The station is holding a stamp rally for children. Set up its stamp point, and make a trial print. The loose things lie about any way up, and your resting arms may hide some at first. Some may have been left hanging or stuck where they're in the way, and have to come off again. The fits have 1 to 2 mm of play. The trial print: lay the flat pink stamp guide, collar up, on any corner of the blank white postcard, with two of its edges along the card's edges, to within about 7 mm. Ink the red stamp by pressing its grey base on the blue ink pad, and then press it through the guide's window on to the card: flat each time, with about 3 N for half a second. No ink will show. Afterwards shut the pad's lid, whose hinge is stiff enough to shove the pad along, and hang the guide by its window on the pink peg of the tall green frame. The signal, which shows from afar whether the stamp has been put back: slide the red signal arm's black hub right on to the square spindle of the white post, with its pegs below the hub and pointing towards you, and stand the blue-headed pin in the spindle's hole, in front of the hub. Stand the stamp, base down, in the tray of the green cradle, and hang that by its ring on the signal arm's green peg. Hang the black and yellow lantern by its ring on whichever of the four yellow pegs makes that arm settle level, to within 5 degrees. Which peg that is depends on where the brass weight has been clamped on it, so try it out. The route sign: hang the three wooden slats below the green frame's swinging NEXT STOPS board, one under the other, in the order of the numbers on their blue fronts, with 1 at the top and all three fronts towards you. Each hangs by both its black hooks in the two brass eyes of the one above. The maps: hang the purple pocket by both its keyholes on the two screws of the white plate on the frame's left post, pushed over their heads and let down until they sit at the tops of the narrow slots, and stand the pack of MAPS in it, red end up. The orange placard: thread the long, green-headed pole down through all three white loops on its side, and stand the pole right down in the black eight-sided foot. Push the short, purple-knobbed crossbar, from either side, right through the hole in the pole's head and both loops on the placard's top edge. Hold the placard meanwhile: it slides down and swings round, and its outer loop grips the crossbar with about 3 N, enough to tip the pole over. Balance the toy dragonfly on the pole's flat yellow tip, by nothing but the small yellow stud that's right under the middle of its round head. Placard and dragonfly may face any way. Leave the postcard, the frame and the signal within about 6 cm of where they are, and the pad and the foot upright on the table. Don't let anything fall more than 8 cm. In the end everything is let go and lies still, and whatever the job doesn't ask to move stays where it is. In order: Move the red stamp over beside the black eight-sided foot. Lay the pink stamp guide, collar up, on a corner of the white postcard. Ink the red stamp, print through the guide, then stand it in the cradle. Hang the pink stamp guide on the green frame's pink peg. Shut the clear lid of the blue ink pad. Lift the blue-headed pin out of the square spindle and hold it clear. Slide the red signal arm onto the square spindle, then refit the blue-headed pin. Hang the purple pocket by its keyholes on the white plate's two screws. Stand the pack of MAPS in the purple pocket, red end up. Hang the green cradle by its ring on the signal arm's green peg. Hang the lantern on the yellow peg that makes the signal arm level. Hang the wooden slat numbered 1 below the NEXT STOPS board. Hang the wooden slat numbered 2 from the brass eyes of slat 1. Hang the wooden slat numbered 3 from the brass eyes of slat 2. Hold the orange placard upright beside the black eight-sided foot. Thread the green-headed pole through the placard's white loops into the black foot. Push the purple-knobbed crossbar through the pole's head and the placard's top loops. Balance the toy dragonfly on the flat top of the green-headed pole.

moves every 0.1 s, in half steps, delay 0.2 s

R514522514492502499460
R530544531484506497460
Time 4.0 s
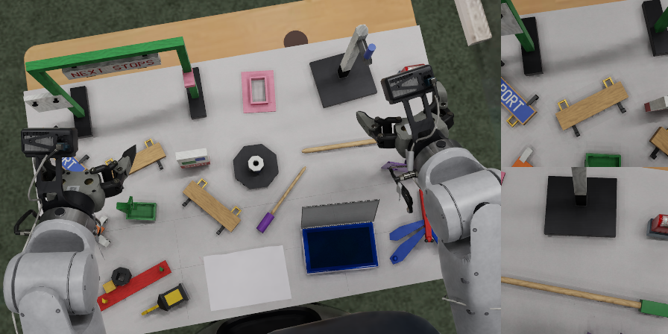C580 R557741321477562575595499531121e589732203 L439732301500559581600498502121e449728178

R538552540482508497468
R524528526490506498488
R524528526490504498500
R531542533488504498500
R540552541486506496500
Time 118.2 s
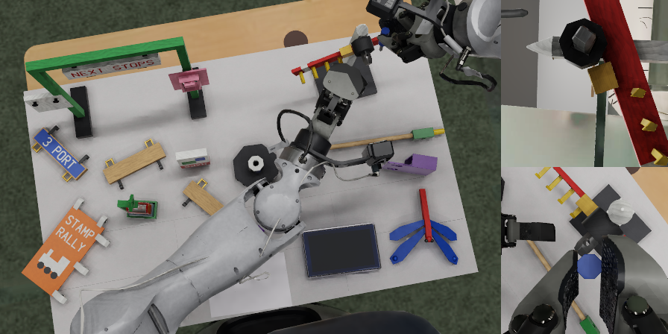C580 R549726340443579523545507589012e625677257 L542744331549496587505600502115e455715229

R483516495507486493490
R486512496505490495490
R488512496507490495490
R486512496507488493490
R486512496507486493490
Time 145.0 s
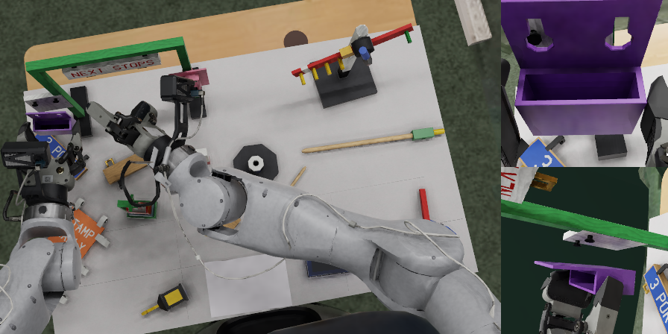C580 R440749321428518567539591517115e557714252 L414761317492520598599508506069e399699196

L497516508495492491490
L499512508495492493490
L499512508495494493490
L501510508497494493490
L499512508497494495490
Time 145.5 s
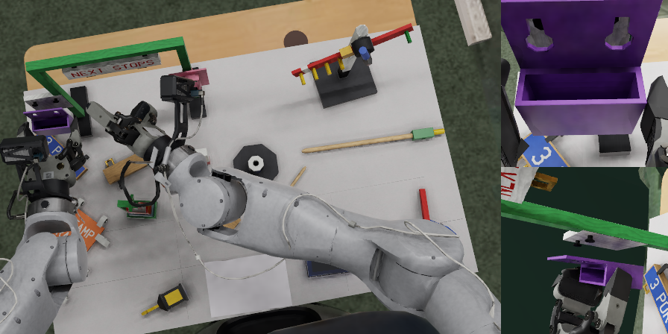C580 R440749321428518567539591517115e557714252 L413764318486525596599504513069e400701197

L503508507497496495490
L503504505
L504500503e507510495
L506500501e507510495
L506502499
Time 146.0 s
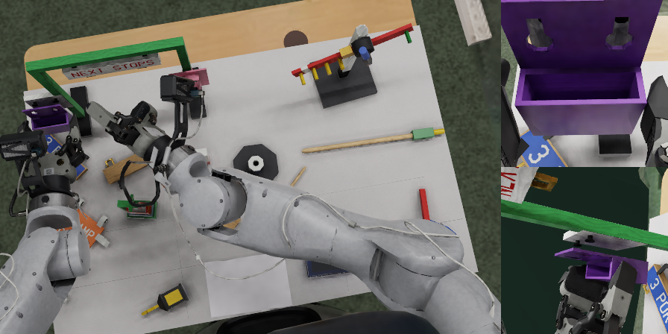C580 R440749321428518567539591517115e557714252 L412766319484527595599502516069e401702198

L508502499
L506500501
hold
hold
hold
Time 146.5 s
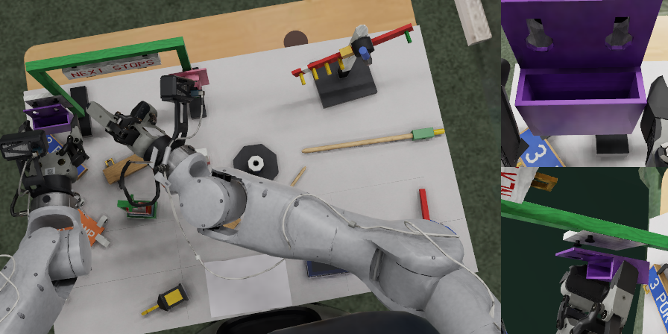C580 R440749321428518567539591517115e557714252 L412766319484528595599501516069e402703198

hold
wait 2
L499498504
L499498508502500502490
L498498512
L498498512
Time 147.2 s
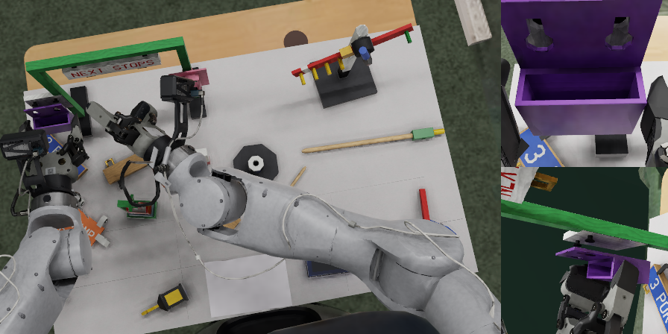C580 R440749321428518567539591517115e557714252 L412766320484528595599501516069e402703198

L499498508
hold
hold
hold
hold
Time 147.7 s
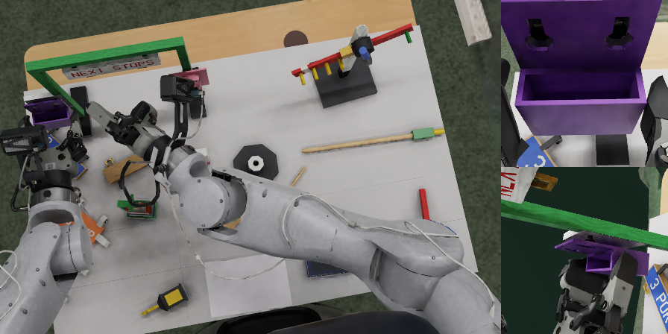C580 R440749321428518567539591517115e557714252 L412766321483527595599502517069e403704199

L500500502
L499500506
L499500508
L498500510
L498500510
L499500506
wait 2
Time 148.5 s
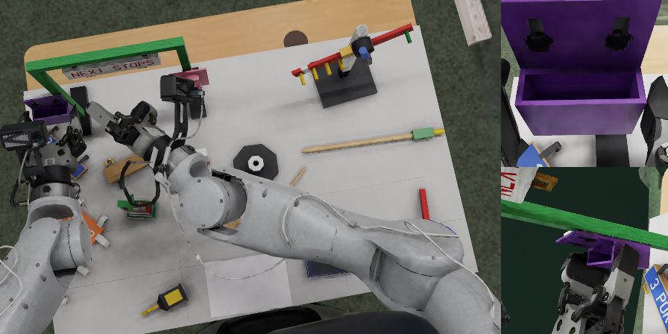C580 R440749321428518567539591517115e557714252 L412766323484527595599502517069e404704200

hold
L500504500
L500508500
L500510500
L500510500
L500510500
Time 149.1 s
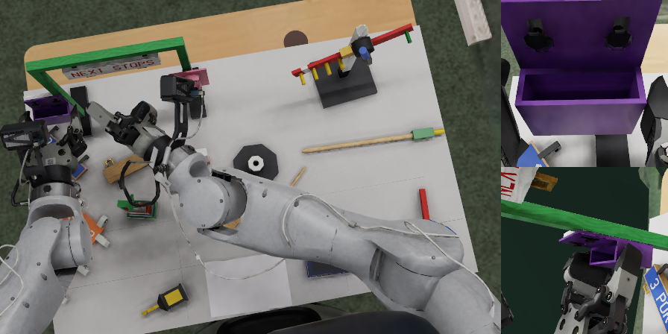C580 R440749321428518567539591517115e557714252 L412767324484527595599502517069e404705201

L500510498
L500506498
hold
hold
hold
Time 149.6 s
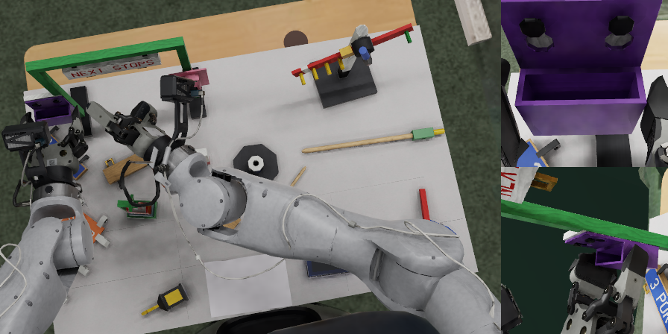C580 R440749321428518567539591517115e557714252 L412769324484527595599502517069e405706201

L500500500500500498514
L500500500500500500514
L501498492500500500512
L503496484
L501492470
L491490464
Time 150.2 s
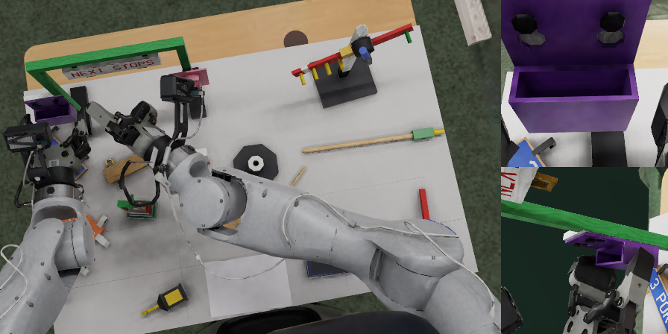C580 R440749321428518567539591517115e557714252 L413769323484526595599501516082e405706201

L490492474
L491492478
L491492480
L491494480
L489494482
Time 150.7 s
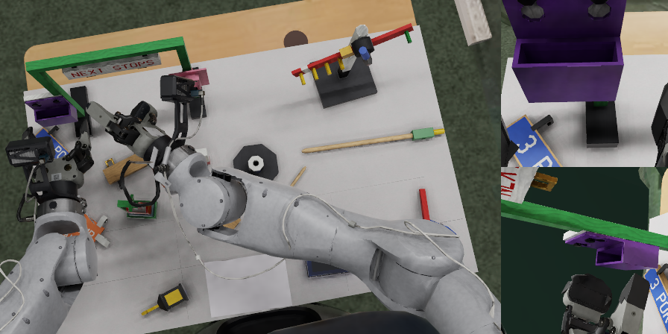C580 R440749321428518567539591517115e557714252 L415767317485526595599501516082e403704196

L488494484
L490494484
L490494484
L490494488
L489496494
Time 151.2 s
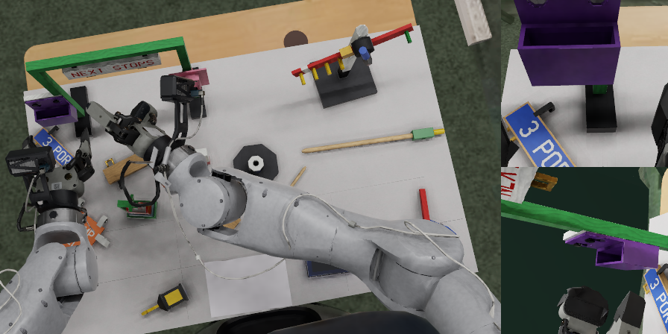C580 R440749321428518567539591517115e557714252 L415766313485527595599500516082e401703194

L488496498
L488498498
L488498498
L492498499
L494498499
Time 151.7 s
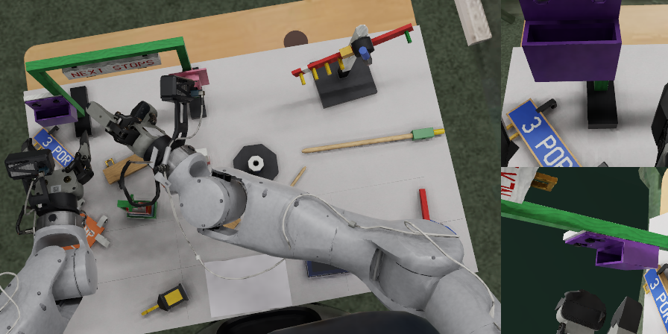C580 R440749321428518567539591517115e557714252 L415766312484527595599501516082e400702193

hold
hold
hold
hold
R512500498484504499461
R523502494470510499461
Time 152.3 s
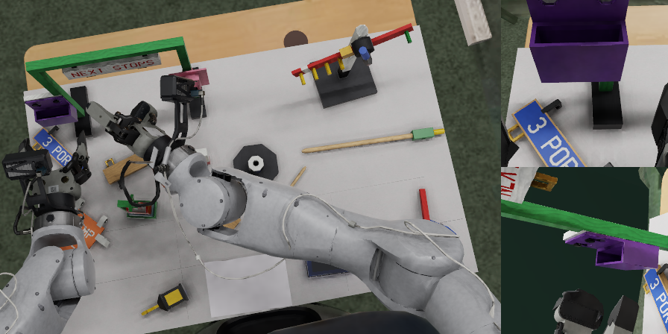C580 R440749321428518567539591517115e558715252 L414766312484527595599501516082e400702193

R530498493465510501474
R532500491464510500493
R538500492464512500500
R538500492464512500500
R542502490464512500500
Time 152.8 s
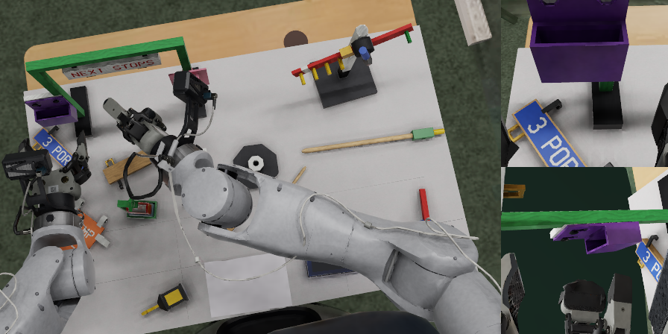C580 R445750319433536565540591492076e562716251 L414766312484527595599501516082e400702193

R544502491465512501500e514520476
R544506491465512501500e510522473
R544510489463512502500
R545508487463512502500
R546510489464512500500
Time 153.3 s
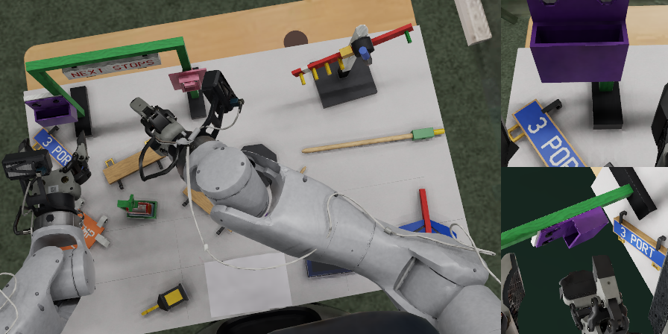C580 R457752316441559555538581455076e566720247 L414766312484527595599501516082e400702193

R544514489464512500500
R543514487464512500500
R543518487464512500500e508502499
R541520486463512502500e511498506
R547524495466512499500
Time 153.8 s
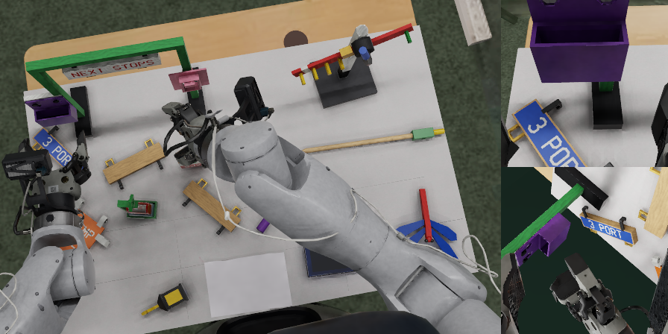C580 R468756312446574540533562429076e565723242 L414766312484527595599501516082e400702193

R545530495466512499500
R540536490464512498500
R542538492464512498500e519488521
R539540498468512499500e519488523
R536538502474510496500
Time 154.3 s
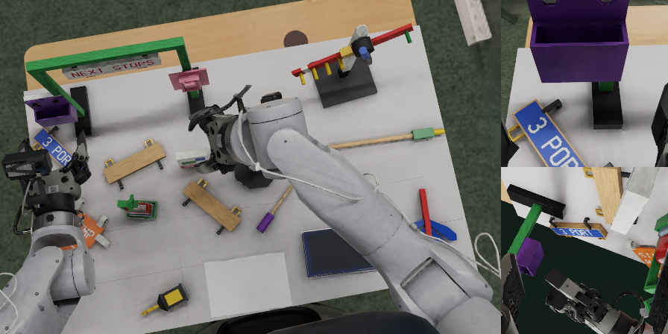C580 R477763307449584518524535409076e567723243 L414766312484527595599501516082e400702193

R527532498478506497500
R518524499482506499500e517484523
R510520500486504500500e520482527
R517520505490502496500
R514516504492504499500
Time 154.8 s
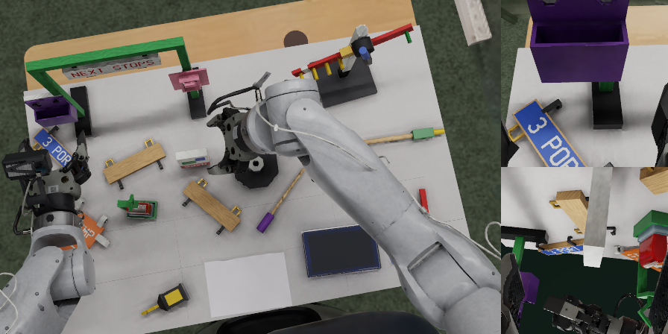C580 R484772305449586500517510402076e570720248 L414766312484527595599501516082e400702193

R508512501492504499500
R506512499492502499500e520480525
R506510501492502501500e526476530
R517514507
R513508506
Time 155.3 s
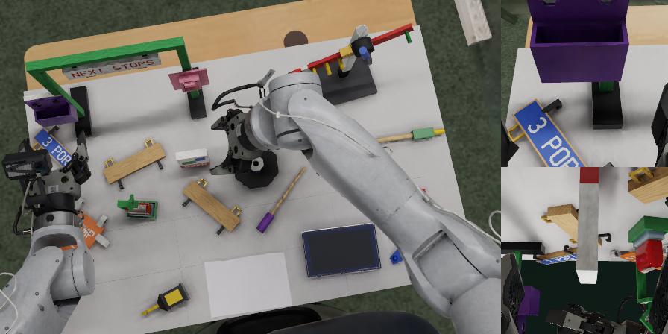C580 R485775304449586494514501401076e572717252 L414766312484527595599501516082e400702193

R504502501
hold
hold
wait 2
R478512497498500500462
R462520494498500500462
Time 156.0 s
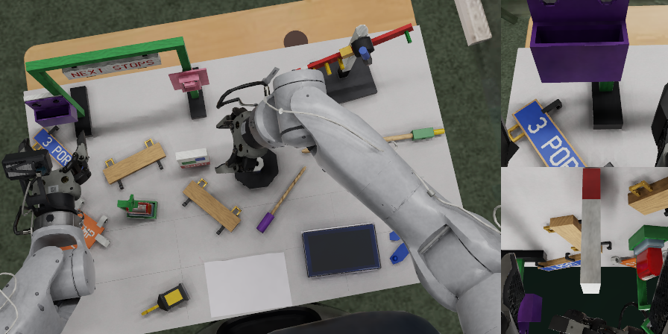C580 R487777305450587493514500401076e574716254 L414766312484527595599501516082e400702193

R459518491498498500475
R468518495500498500494e483482518
R480520497e493482519
R494520501
R495518503
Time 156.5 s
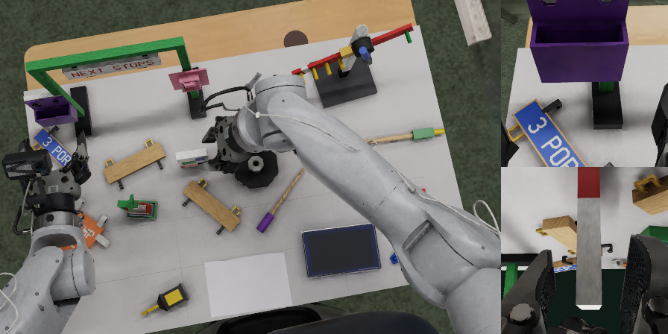C580 R479781304450586492514499401039e568714256 L414766312484527595599501516082e400702193

R490514498
R488510496
R492508499e498486514
R492508501e497484516
R499512504
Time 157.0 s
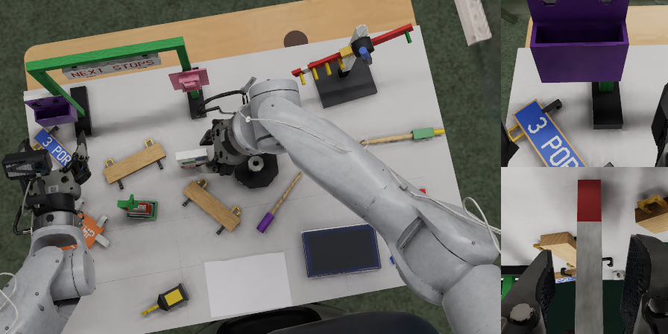C580 R478785303450586492514499401039e566712257 L414766312484527595599501516082e400702193

R500508502
R494502499
R496500499
hold
hold
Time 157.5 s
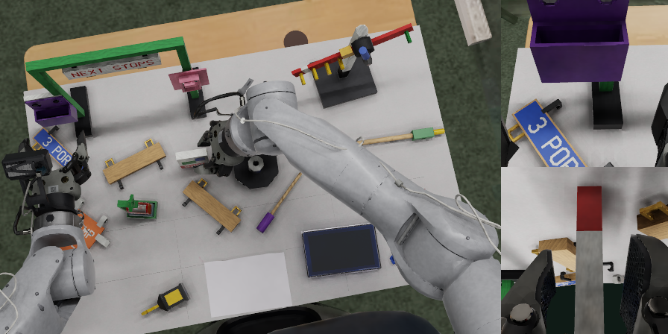C580 R477787304451587492514500401039e566710258 L414766312484527595599501516082e400702193

hold
R500500500500500500461
R500500500500500500461
R500500500500500500475
R500500500500500500487
R500500500500500500487
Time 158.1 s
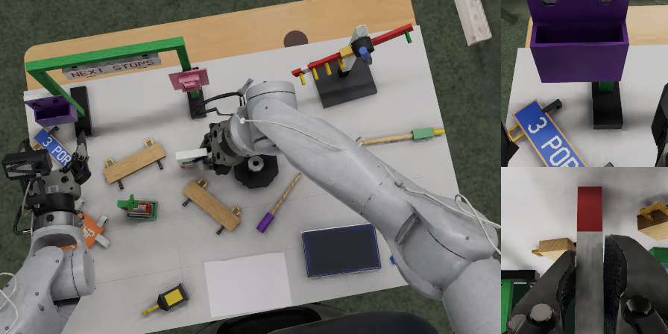C580 R477787304451587493514500401014e566710258 L414766312484527595599501516082e400701192

R500500500500500500487
R500492500 L517490497496504485488
R500482500 L533478493491508470488
R502466502 L544464493489510466492
R505454505 L546460491491510468500
R508454503499506516490 L553458488491510466500
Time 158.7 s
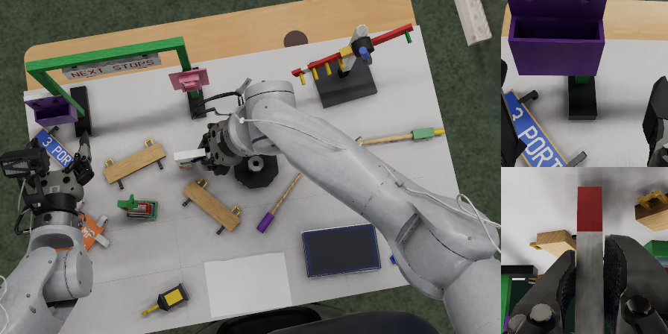C580 R477785303451587492515499401014e567711258 L419763311492533594598488513071e398698191

R510460504501512533490e578514492 L556458489489510466500
R525472498499514534490e588516484 L558454489489510468500
R531476497499510530490 L558452489491510470500
R521482497499508520490 L537468494495506481500
R520478499499508522490 L542466492495506479500
